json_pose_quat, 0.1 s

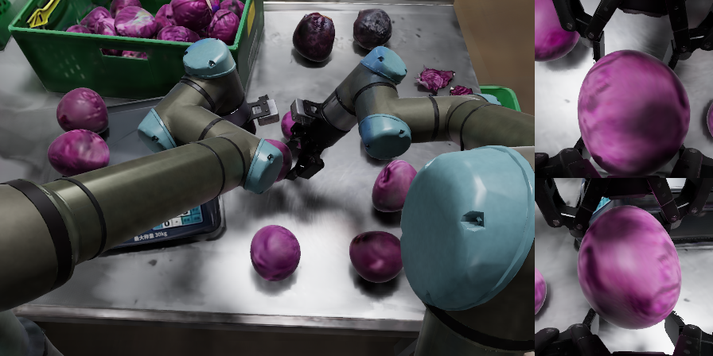R 535 22 108, -8 54 -84, 99 14 -1, 70. L 518 104 122, 4 -16 -99, -96 -27 0, 75. Camera -6 15 859, 55 6 -83, 6 -100 -3
{"right": {"position": [0.535, 0.022, 0.108], "rotation": [0.219, -0.630, -0.722, -0.186], "gripper": 0.070}, "left": {"position": [0.518, 0.104, 0.122], "rotation": [0.052, 0.795, -0.601, 0.067], "gripper": 0.075}}

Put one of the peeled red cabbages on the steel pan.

{"right": {"position": [0.535, 0.039, 0.123], "rotation": [0.219, -0.627, -0.723, -0.190]}, "left": {"position": [0.517, 0.115, 0.135], "rotation": [0.054, 0.793, -0.603, 0.069], "gripper": 0.074}}
